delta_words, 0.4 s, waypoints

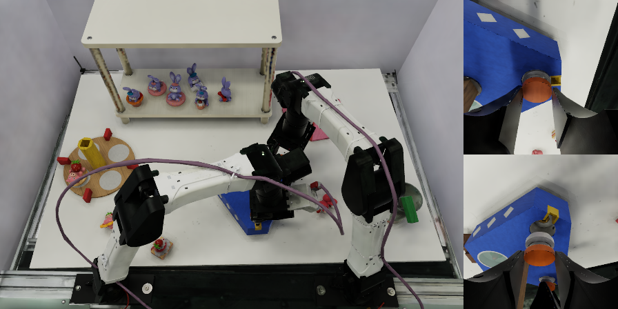R 130 818 501, -2 100 6, 87 5 -50, 35. L 66 845 350, 20 98 0, 0 0 -100, 35. Camera 942, -1 85 53, 100 1 0

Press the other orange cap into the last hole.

R right 0 close 12 L right 2 down 11 tipleft 1 close 12
